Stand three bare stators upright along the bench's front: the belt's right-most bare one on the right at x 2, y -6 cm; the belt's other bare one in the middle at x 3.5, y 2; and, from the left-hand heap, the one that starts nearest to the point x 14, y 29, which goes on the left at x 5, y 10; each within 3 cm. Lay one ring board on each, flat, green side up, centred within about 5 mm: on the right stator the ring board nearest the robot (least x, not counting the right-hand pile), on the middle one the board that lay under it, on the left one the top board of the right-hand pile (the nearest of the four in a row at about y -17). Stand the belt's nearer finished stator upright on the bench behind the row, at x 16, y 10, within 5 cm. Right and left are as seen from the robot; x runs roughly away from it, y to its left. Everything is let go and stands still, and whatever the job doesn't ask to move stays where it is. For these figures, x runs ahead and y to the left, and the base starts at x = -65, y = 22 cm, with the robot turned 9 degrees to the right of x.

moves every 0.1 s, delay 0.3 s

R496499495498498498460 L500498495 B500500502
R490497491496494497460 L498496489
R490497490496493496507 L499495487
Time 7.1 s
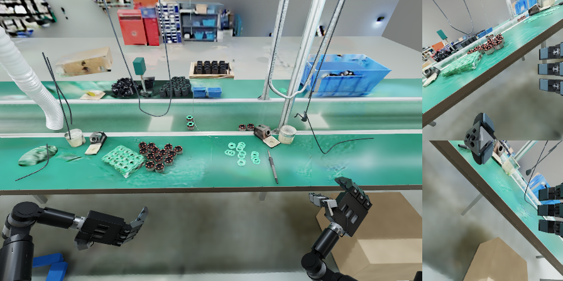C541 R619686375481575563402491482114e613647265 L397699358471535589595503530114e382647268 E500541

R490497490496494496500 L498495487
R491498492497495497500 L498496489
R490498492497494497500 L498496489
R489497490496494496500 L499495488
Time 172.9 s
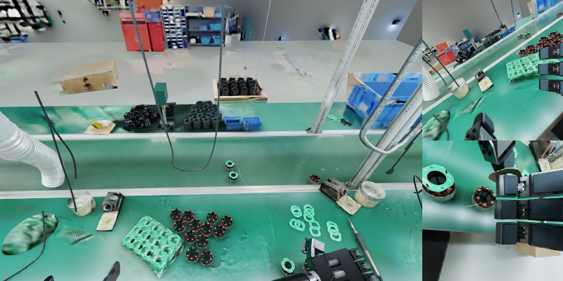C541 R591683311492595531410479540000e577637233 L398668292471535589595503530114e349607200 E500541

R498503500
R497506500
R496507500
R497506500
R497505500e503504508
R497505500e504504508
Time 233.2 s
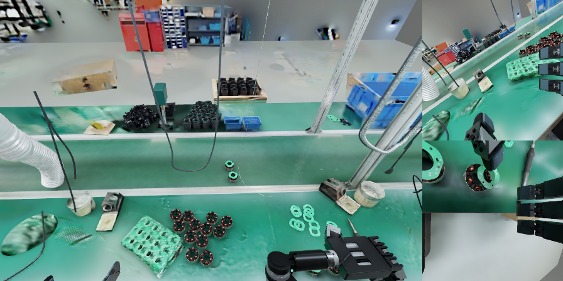C541 R617686308508599490419512558059e584641245 L398668293471535589595503530114e349607200 E500541

R507500500499506498500
R506500501499506498500
R506500501499505499500
R505499501499505499500
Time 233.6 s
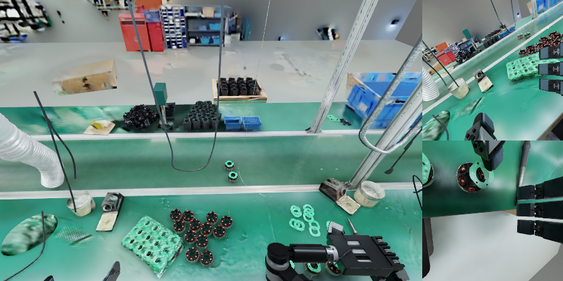C541 R619686308509599487425515564059e582641250 L398668293471535589595503530114e349607200 E500541

R505500501499504499500
R504500501499504499500
R504500500499504499500
R504499500500503499500
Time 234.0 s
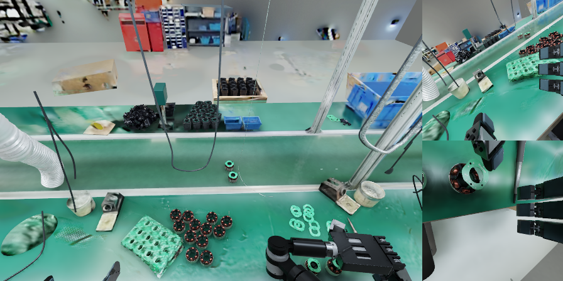C541 R622686308510598485431518570059e582641255 L398668293471535589595503530114e349607200 E500541

R503499500500503499500
R502500500
R503500501499502499500
R503500501499503499500
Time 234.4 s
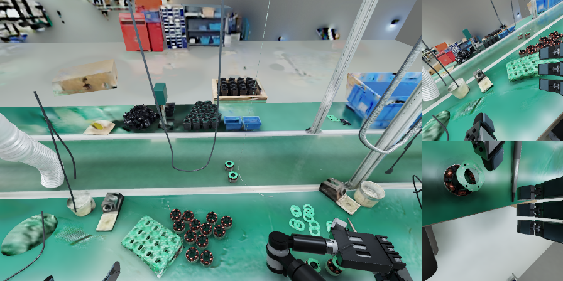C541 R623686308511598483434520573059e582641259 L398668293471535589595503530114e349607200 E500541

R502500501
R501501500
R500502500
R500502500
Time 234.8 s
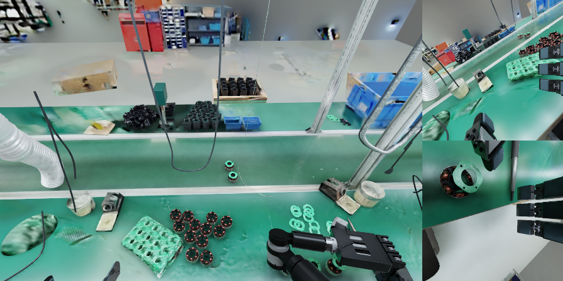C541 R624686309511598482437521575059e582641261 L398668293471535589595503530114e349607200 E500541

R500502500
R500503500
R500503500
hold
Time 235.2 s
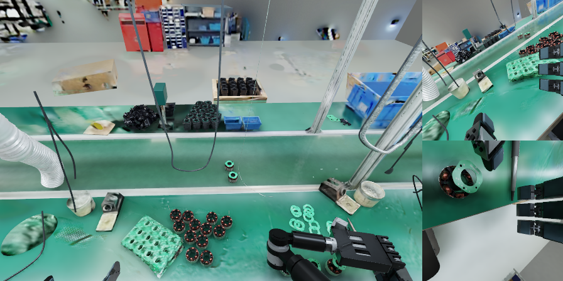C541 R625687309511598482438521575059e581641262 L398668293471535589595503530114e349607200 E500541

hold
hold
hold
hold
